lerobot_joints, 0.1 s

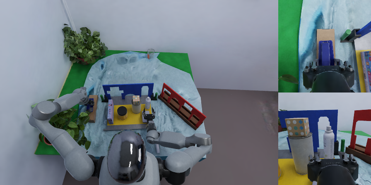R joints -22 48 -67 104 59 18 64, 550 -114 114, 96 7 -25, 7 -100 0, 63. L joints -45 -41 122 -79 -138 35 -16, 571 402 101, 26 1 -97, 4 -100 0, 55. Camera -132 -40 1397, 55 1 -84, 2 -100 1
{"right_j1.pos": -22.1, "right_j2.pos": 48.2, "right_j3.pos": -67.4, "right_j4.pos": 103.9, "right_j5.pos": 58.7, "right_j6.pos": 17.5, "right_j7.pos": 63.9, "right_grip.pos": 62, "left_j1.pos": -45.0, "left_j2.pos": -40.8, "left_j3.pos": 122.4, "left_j4.pos": -79.3, "left_j5.pos": -138.4, "left_j6.pos": 35.0, "left_j7.pos": -16.0, "left_grip.pos": 54}

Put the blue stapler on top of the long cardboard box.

{"right_j1.pos": -22.1, "right_j2.pos": 48.2, "right_j3.pos": -67.4, "right_j4.pos": 103.9, "right_j5.pos": 58.7, "right_j6.pos": 17.5, "right_j7.pos": 63.9, "right_grip.pos": 62, "left_j1.pos": -43.6, "left_j2.pos": -42.5, "left_j3.pos": 124.4, "left_j4.pos": -78.2, "left_j5.pos": -138.9, "left_j6.pos": 33.0, "left_j7.pos": -14.0, "left_grip.pos": 14}
